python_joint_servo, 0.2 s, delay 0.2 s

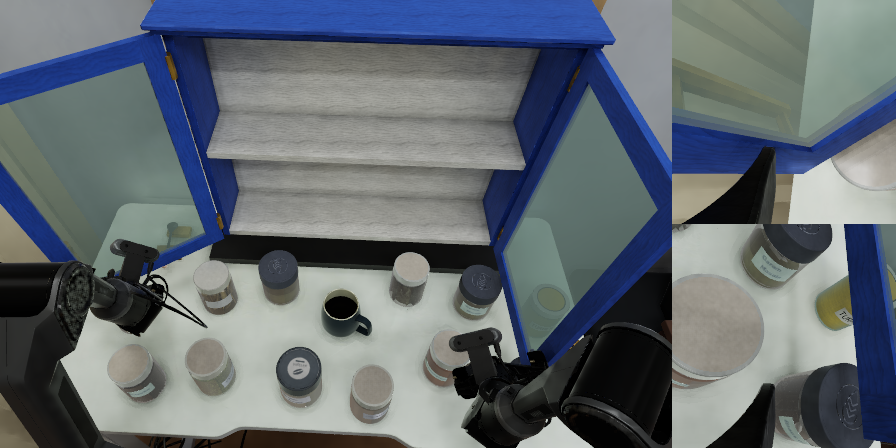R joints 51 101 -12 88 -48 -55, 227 -279 187, 65 -38 -65, 4 -85 53, 99. L joints 5 108 -33 -57 -42 71, 352 444 192, 56 56 -61, 12 -78 -61, 99. Camera -90 4 965, 62 2 -79, 4 -100 0
right.servo_j([0.896, 1.755, -0.203, 1.536, -0.839, -0.956])
right.gripper.move(0.099)
left.servo_j([0.082, 1.877, -0.581, -0.987, -0.726, 1.243])
left.gripper.move(0.099)

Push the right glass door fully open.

right.servo_j([0.524, 1.739, -0.240, 1.457, -0.802, -1.128])
left.servo_j([-0.075, 1.735, -0.426, -1.070, -0.794, 1.193])
left.gripper.move(0.100)
